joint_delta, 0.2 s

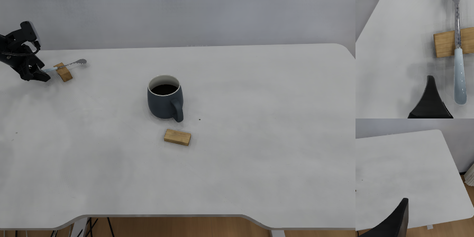R joints -2 2 -27 -6 69 9, 97 -330 368, 76 -10 -65, -16 -99 -3, 100. L joints 21 163 -127 -30 46 99, 560 411 39, 37 -27 -89, -84 -52 -19, 52. Camera 6 -1 469, 63 1 -77, -2 -100 -3

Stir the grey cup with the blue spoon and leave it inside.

L492513485509500489499
